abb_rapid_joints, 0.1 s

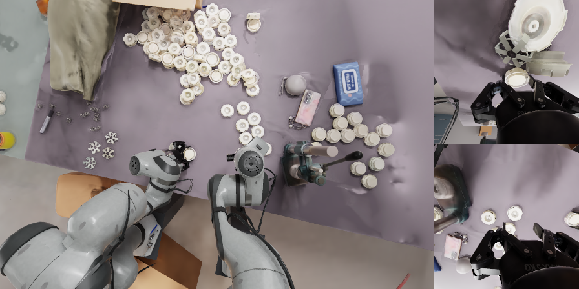R joints 51 -1 -40 -148 -2 148 -1, 440 -164 123, 2 0 -100, -24 97 0, 74. L joints -16 17 -8 -148 -98 166 142, 392 89 12, 17 -37 -91, 92 38 1, 64. Camera 469 -99 1025, 0 6 -100, 19 -98 -6
T_ROB_R: MoveAbsJ [50.5,-0.7,-39.6,-148.2,-1.6,148.2,-0.7], vmax, fine, tool0;
T_ROB_R: g_MoveTo 73.8;
T_ROB_L: MoveAbsJ [-15.8,16.5,-7.8,-148.1,-98.3,166.0,142.5], vmax, fine, tool0;
T_ROB_L: g_MoveTo 63.6;

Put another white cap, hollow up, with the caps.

T_ROB_R: MoveAbsJ [50.7,-0.7,-39.7,-148.2,-1.7,148.1,-0.5], vmax, fine, tool0;
T_ROB_R: g_MoveTo 74.0;
T_ROB_L: MoveAbsJ [-15.9,11.0,-7.9,-151.2,-89.6,165.6,132.7], vmax, fine, tool0;
T_ROB_L: g_MoveTo 22.9;
